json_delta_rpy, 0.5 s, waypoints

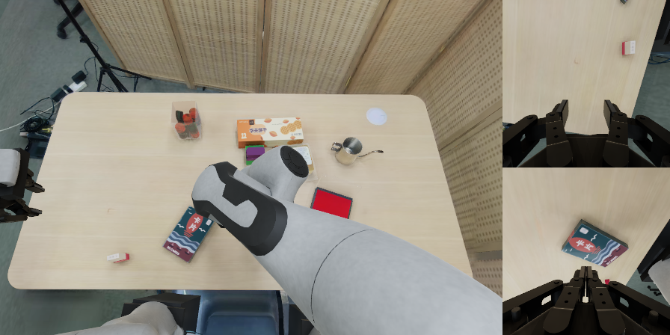R 313 103 153, -14 54 -83, -99 -14 8, 1. L 279 495 266, 0 1 -100, -97 -25 0, 45. Camera 161 -7 872, 37 2 -93, 9 -100 1

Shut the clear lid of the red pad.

{"right": {"position": {"x": 81.9, "y": -201.6, "z": 5.5}, "rotation": {"roll": -21.1, "pitch": -3.9, "yaw": -12.7}, "grip": 0.00}, "left": {"position": {"x": -0.1, "y": 0.0, "z": 0.3}}}
